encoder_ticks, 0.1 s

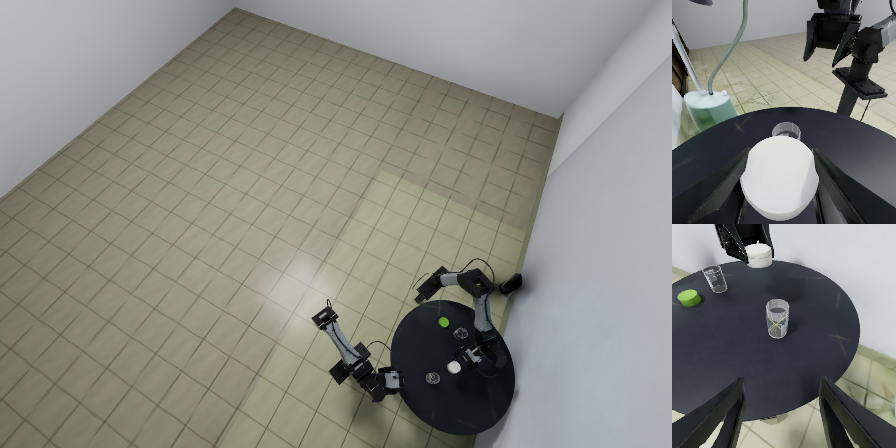R joints -4 32 19 -29 -45 -36, 198 -202 531, 57 68 -47, 78 -62 5, 60. L joints -21 108 63 -7 70 53, 316 20 534, -14 -95 -27, -99 16 -5, 48. Camera 40 -434 2056, -36 30 -88, 65 76 0
2008,2411,2267,1716,1531,1642,60,1810,3271,2768,1965,2845,2647,48

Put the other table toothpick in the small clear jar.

2003,2424,2260,1719,1505,1648,60,1748,3262,2749,2082,2785,2488,37
